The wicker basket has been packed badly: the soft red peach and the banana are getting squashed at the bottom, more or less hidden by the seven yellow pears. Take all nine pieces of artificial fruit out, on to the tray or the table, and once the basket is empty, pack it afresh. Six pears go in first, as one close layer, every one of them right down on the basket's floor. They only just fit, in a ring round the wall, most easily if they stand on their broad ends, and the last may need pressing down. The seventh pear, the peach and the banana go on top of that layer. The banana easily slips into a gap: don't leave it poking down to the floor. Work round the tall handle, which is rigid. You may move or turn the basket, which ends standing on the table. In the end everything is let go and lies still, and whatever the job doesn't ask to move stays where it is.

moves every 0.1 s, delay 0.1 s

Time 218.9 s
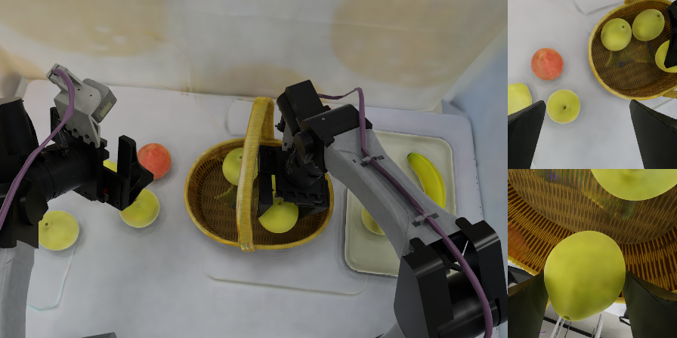C566 R512698316470595500595530502069 L455660324551559563584481449084

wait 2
R500509499
R499516497
R500520495
R501519494
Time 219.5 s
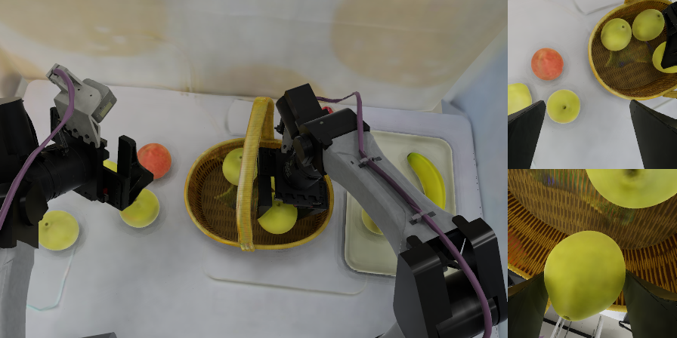C566 R512702316470595500595530502069 L455660324551559563584481449084

R501513496
R501510496
R501509496
R501509496
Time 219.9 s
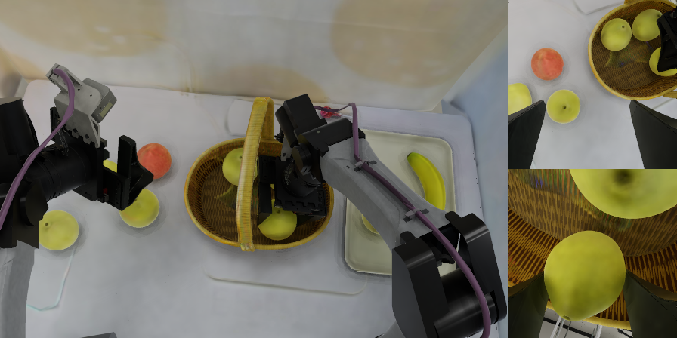C566 R512706314470595499595530502069 L455660324551559563584481449084

R500506497
R500505497
R500507497
R501508496
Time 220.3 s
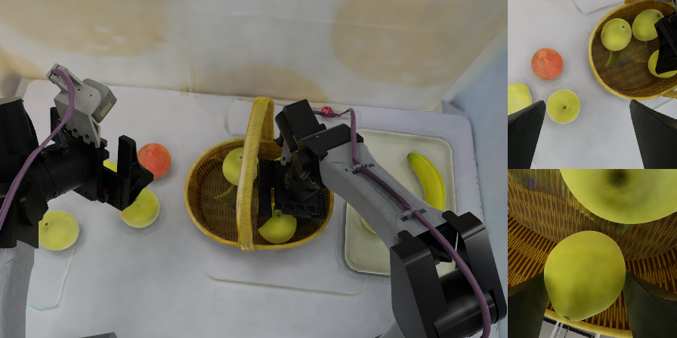C566 R512708314470595499595530502069 L455660324551559563584481449084

R501505497
R501502498
hold
hold
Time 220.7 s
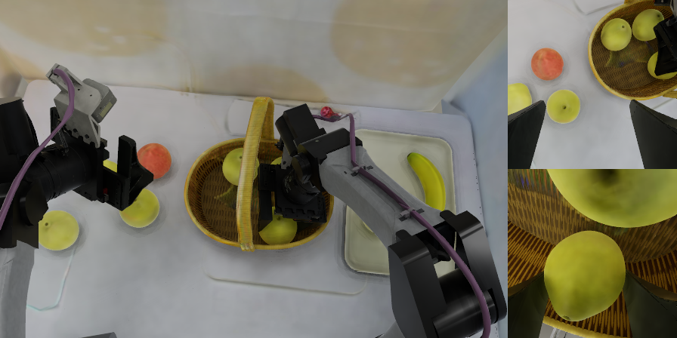C566 R512709313470595499595530501069 L455660324551559563584481449084

hold
R500500500500501500514 L499504500497497500500
R500500500500501500510 L498507501494494500500
R502490500500500500507 L496512502487489501500
R505481500 L494516503483485502500
